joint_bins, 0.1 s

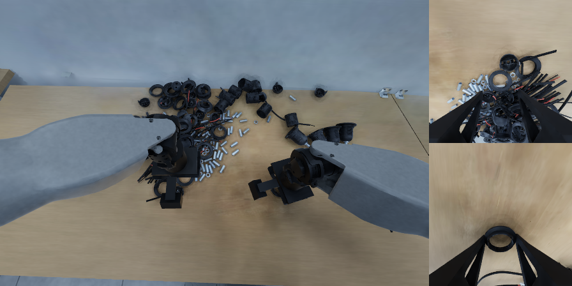R joints -29 -35 76 96 38 -40 69, 380 -53 18, -1 0 -100, 94 35 -1, 55. L joints 34 57 -77 -104 -55 -28 60, 391 226 59, 0 -2 -100, -9 100 -2, 66. Torso joints -172. Base. Head 0 62. Camera 247 121 573, 42 4 -91, 8 -100 -1

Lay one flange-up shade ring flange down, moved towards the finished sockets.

131 129 122 128 132 129 130 192 128 128 128 128 128 128 128 186 128 128 128 128 128 128
